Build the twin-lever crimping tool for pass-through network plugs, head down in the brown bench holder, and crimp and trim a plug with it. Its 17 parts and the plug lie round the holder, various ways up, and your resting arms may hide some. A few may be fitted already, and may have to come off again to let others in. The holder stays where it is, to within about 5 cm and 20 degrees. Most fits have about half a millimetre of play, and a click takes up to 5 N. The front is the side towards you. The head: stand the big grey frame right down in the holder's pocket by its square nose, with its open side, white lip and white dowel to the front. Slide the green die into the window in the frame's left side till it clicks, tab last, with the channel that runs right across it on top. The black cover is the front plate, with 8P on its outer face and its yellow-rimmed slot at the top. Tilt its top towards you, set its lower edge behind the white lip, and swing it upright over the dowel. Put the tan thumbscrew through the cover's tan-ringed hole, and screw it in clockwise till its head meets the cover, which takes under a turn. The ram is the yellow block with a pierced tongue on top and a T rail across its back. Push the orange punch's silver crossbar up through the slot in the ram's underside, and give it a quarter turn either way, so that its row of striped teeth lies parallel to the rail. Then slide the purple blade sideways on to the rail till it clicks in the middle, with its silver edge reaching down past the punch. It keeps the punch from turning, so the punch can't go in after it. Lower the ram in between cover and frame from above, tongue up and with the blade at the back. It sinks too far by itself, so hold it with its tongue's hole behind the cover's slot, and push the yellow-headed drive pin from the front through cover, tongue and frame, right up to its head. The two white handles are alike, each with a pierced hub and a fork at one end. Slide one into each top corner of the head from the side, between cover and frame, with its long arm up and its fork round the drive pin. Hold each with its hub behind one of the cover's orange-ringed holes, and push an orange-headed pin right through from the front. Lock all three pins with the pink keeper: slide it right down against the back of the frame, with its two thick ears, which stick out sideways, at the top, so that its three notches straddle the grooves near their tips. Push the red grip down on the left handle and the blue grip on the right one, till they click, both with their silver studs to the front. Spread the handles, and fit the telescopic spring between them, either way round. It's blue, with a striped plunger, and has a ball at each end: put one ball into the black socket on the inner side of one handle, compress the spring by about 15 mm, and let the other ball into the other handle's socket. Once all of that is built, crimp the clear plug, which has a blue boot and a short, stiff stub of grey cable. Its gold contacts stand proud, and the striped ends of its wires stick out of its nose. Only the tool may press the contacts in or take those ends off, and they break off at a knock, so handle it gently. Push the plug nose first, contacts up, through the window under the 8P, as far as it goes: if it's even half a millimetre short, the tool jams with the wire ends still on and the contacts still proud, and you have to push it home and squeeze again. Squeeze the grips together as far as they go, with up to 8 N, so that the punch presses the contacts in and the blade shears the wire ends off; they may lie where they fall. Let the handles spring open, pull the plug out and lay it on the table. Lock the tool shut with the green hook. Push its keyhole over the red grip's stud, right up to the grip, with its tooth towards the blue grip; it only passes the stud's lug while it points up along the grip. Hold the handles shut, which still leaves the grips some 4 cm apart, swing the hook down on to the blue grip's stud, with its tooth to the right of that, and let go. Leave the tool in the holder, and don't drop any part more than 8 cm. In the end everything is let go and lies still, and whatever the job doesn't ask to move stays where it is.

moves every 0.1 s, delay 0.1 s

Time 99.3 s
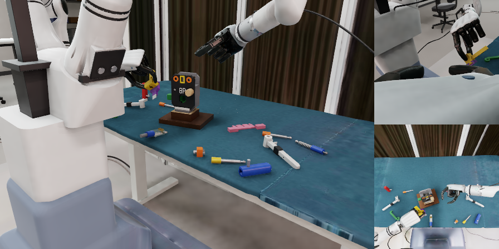C520 R511528471403524491494513599034e536457397 L473555490565576508570445454039e389494515

L511485491513510491490
L511485492513510491490
L511486492514511491490
L511486492514511491490
L511486491513510491490
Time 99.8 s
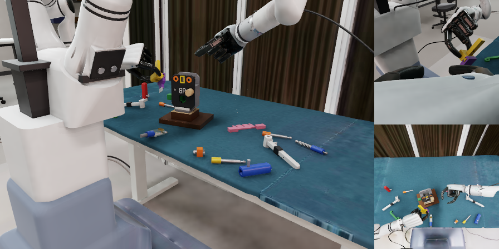C520 R511528471403524491494513599034e536457397 L478548486578562512551450430039e395493515

L511485491513510491490
L511486491514511491490
L511486492514511491490
L511486492514510491490
L511485491514510491490
